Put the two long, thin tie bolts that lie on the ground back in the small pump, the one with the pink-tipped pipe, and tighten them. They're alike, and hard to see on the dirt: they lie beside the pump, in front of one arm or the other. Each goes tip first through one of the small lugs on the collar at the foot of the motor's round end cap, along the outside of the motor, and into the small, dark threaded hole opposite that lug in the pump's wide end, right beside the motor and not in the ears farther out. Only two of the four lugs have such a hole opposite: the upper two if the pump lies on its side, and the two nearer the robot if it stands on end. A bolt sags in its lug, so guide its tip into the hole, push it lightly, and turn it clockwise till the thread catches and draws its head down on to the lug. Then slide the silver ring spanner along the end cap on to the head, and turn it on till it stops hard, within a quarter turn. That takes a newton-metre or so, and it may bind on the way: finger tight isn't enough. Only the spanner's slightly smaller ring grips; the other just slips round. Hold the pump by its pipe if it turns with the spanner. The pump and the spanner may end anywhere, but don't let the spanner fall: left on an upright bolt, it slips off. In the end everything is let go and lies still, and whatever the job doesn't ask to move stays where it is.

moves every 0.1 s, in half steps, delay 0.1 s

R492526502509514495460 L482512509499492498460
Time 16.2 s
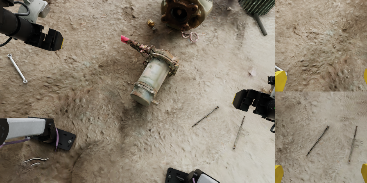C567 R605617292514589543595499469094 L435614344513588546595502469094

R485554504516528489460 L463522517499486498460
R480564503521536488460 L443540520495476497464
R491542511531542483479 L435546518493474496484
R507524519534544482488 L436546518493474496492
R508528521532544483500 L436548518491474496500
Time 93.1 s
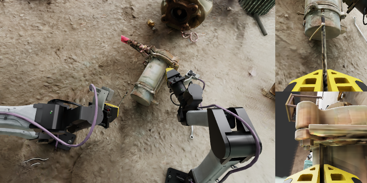C567 R551659349461507592520598501005 L496653297566560545575454451004

R499498504504500505500
R499498504504500505500
R499498504504500505500
R499498504
R499498504
R499498504
R499498504
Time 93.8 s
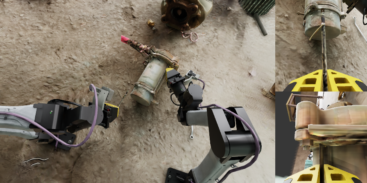C567 R551659349460506592519598501005 L496653297566560545575454451004

R499498504
R499498504
R499498504
R499498504
R499498504
R499498502502502501514
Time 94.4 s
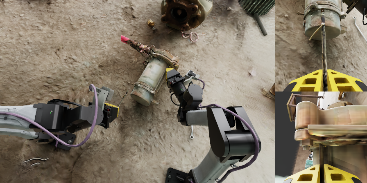C567 R551659349460506592518598502005 L496653297566560545575454451004

R499498502502502501513
R504500499502502499509
R499508490498496499500
R505512467490496493500
R512518445483496484500
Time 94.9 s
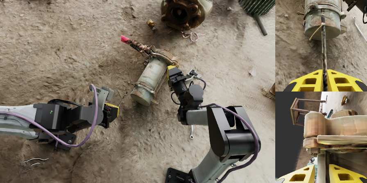C567 R553657350464502593518598504017 L496653297566560545575454451004

R492518419476498474500
R470510407472500466500
R463516419472500468500
R450534418467500464500 L508498498495504489496
R454554417460504461500 L517496495489510476496
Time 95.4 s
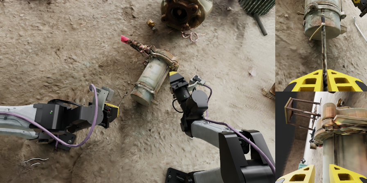C567 R552651338469512594530595498017 L496653297566560545574454451004

R458562418458504462500 L521496492486512473496
R463556413460504459500 L517498495484512467496
R468558409459508458500 L517498495483514463496
R473562412460506459500 L513498496486512464496
R474560408459508458500 L513498496485512463496
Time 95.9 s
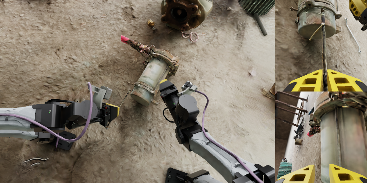C567 R542651326475528593547587486017 L496656297575553538566440454004

R480558406458510454500 L516492498484514457496
R483548418463510458500 L512492499487512460496
R483530416468510459500 L518484503488512456496
R488528414467514457500 L524472504490514451496
R494526419470512461500 L524470506493512454496
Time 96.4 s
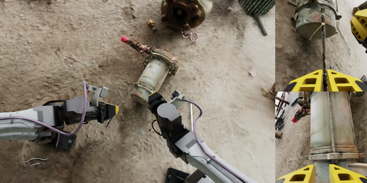C567 R533654313487546588563573472017 L496659300585542532553426458004

R487518418473508462500 L523482508495508468496
R487518418473508462500 L524492510498506480496
R479512417473506462500 L519504517498502486496
R486518429476504467500 L513504515499500490496
R501524435478506467500 L509500510500502492496
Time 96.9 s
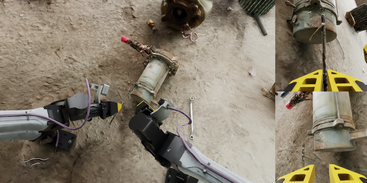C567 R523651302494555584572561465017 L498662303588536530546420461004

R510526441481506468500 L510492506500502492496
R506520446481504470500 L509496504500502494496
R505516451484502471500 L509498502
R510514456484502473500 L509494502498502494496
R516514460487502475500 L507492502498502494496
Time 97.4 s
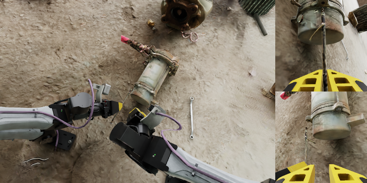C567 R517651294501560580577551461017 L499666305588537531547420462004

R517514464487500477500 L507492502498502494496
R517514466488500479500 L507492504498502494496
R516512467488500479500 L509490502500504494496
R514512467490498478500 L509488504500504494496
R517512470490498480500 L511486501500504494496
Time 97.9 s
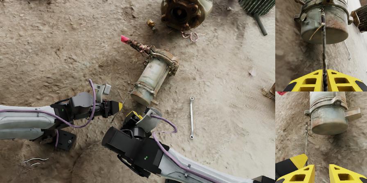C567 R514650291504563577579546458017 L499667305587539530549421463004

R522512475490498480500 L511484501500502494496
R525512478493500481500 L511482501502502491496
R524510481493500483500 L511482501502502491496
R524512481493498483500 L511482501502502491496
R524512481493498483500 L509482502502502491496
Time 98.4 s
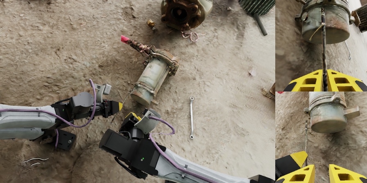C567 R513651289506564577579544458017 L499668305587539530549421464004

R520510484494498485500 L508482500500502494496
R520508488494498487500 L506486500
R515506494495500491500 L504490501
R511504495498500494500 L502494499
R506502498
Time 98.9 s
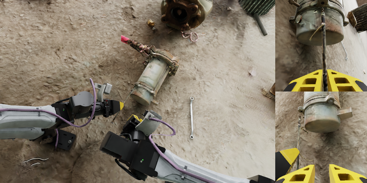C567 R516652287509565575582538457017 L501666305588537530546419463004

hold
hold
hold
hold
L498504501
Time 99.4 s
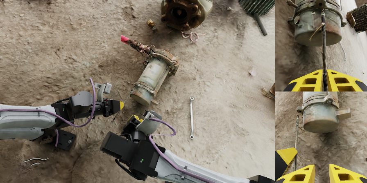C567 R516652287510565575582537457017 L501665305589536530545419463004

L498506501
L498506501
L499504498
L499504498
hold
hold
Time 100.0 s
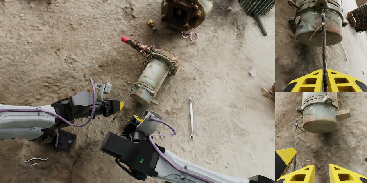C567 R516652287510565575583537457017 L500665305588536530546419463004

hold
L503502503
L507504509500502500496
L507502509
L506498507
L507488502505504495496
L507488502505504495496
L505488503505502496496
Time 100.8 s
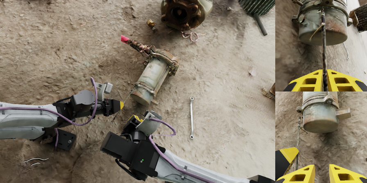C567 R516652287510565575582537457017 L501667306588538529547419464004

L505490503
L505490503
L502492501
L501496502
hold
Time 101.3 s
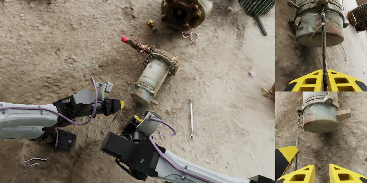C567 R516652287510565575582537457017 L501666306589537529546419462004

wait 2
L503502503
L507504509
L506504507
L505500505
L502496499
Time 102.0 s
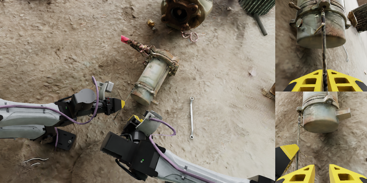C567 R516652287510565575582537457017 L502666307588537529546420462004

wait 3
L505500503
L510502506
L508502506
L505502505
hold
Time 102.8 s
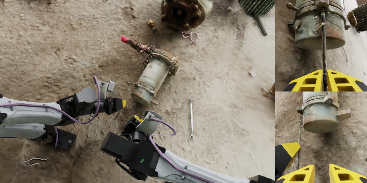C567 R516652287510565575582537457017 L503666308588537529546420462004

hold
hold
hold
hold
hold
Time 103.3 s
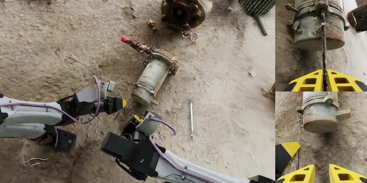C567 R516652287510565575582537457017 L503666308589536529546419462004

hold
hold
L501500504
L505500509
L504500507
L503500503
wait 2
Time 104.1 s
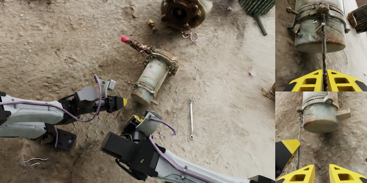C567 R516652287510565575582537457017 L504666309588536529546419462004

hold
L502500501500502500496
L505498505499504498496
L516496518
L523494529500506500496
L530494541
L528494542
L523498529
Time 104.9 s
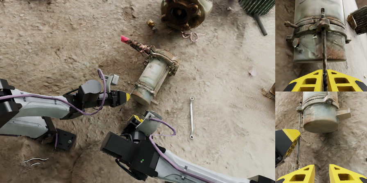C567 R516652287510565575582537457017 L508665316589536529545419462004

L517498522500504500496
L514500519
L514498521
L514498519498500501496
L511500516
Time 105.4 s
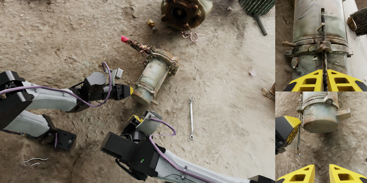C567 R516652287510565575582537457017 L511664322589536528545419462004

L510500514
L510500514
L508500514
L508500512
L504502507
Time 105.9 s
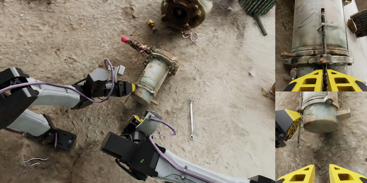C567 R516652287510565575582537457017 L513664326589536529545419462004

L503502503
hold
hold
L500502500501500502518
L500502500501500502518
L500502500501500502514
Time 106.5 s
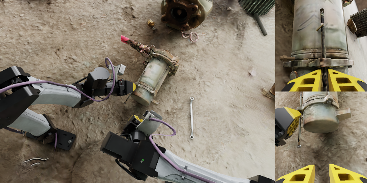C567 R516652287510565575582537457017 L513664326589536528545419462007

L498506499
L497508497
L497510497
R518510497485490498512 L489510497495500505500
R538522496470482498512 L482510495493504506500
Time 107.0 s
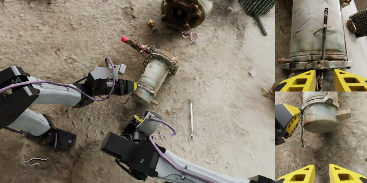C567 R516652287509565575583537458020 L514663327589535528544419461021

R557530494458474497507 L474512505496502516500
R560536491452468499500 L471506516503500524500
R554540485448460500500 L485494529511498530500
R548544480446454501500 L499486540516498533500
R548542480447454502500 L514482548517496537500
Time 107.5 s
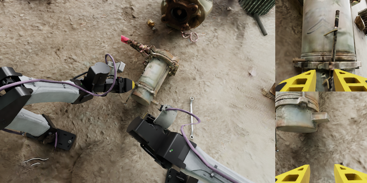C567 R532656288506580560587525458029 L512664330585544528552425460021

R552540479447454502500 L521484552517496539500
R531532479459462503500 L513500538511496532500
R533528478459462503500 L506514521507496525500
R540528478460464505500 L500522506500498516500
R535522484466472505500 L502514501499498511500
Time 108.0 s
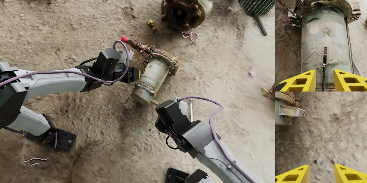C567 R545662288500593538593514467029 L516657339578552534562437454021

R540522487464472506500 L503504503
R540522489460468507500
R534514495467474507500 L500504500
R539510499467474507500 L502504499
R541510499467472509500
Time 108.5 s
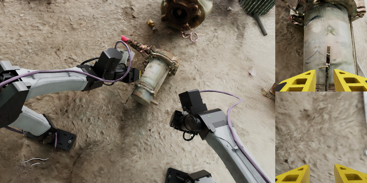C567 R559667287500599517596505472029 L517658339577554534564438454021

R535508500471478508500
R543512498469478509500
R549510497465476508500
R539508499469480509500
R546512500469484509500
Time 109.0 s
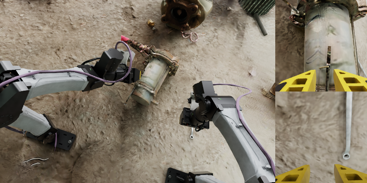C567 R572670288500600497598500480029 L517659339576555535565439454021

R543510498469484509500
R534508501475488507500
R531516500475492507500
R522518496477494508500
R516518498477496508500
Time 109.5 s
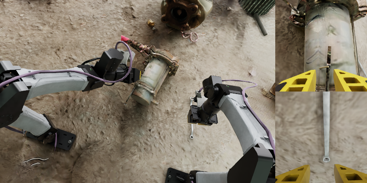C567 R581673288500598482599498486029 L517659339576555535565439454021

R509520495479500508500
R500518492482500509500
R495518491484500509500
R493516491486502508500
R493516491486502508500
